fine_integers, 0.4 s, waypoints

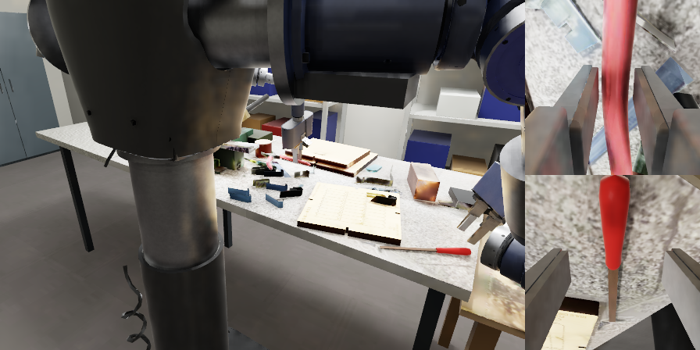R 442 -459 69, -17 38 -91, -89 -46 -3, 46. L 655 129 73, 23 7 -97, -97 9 -22, 18. Camera -393 -412 503, 76 51 -39, 56 -83 1
44185,-45857,6887,-24389,14741,5069,4647,65499,12943,7275,-19785,21495,-1476,1756

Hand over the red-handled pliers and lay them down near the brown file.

44184,-45862,6864,-24393,14739,5069,4582,59660,3939,10049,-14030,25953,-2171,0
